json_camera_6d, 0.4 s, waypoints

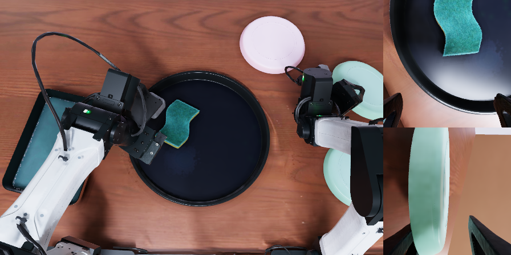R 399 -79 895, 79 -29 53, 34 -52 -79, 46. L -110 18 799, 21 9 97, 83 52 -23, 88. Camera 890, 2 -33 -94
{"right": {"position": [0.399, -0.079, 0.895], "rotation": [-0.505, -0.806, 0.310, 0.340, -0.515, -0.787], "gripper": 0.046}, "left": {"position": [-0.110, 0.018, 0.799], "rotation": [0.523, -0.852, -0.030, 0.826, 0.515, -0.228], "gripper": 0.088}}

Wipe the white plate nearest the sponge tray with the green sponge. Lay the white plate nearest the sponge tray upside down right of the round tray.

{"right": {"position": [0.369, -0.048, 0.930], "rotation": [-0.495, -0.815, 0.300, 0.408, -0.523, -0.749], "gripper": 0.046}, "left": {"position": [-0.111, 0.008, 0.787], "rotation": [0.526, -0.847, -0.073, 0.820, 0.528, -0.219], "gripper": 0.088}}
